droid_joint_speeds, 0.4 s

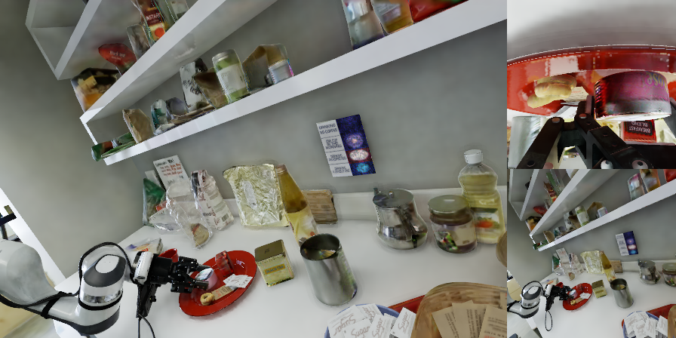R joints 84 75 -54 -133 10 186 92, 572 70 33, 60 -52 -61, 67 74 4, 66. Camera 283 -613 477, 67 70 -25, 60 -71 -37

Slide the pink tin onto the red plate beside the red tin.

[0.00, 0.00, 0.00, 0.00, 0.01, 0.00, -0.01, 0.70]
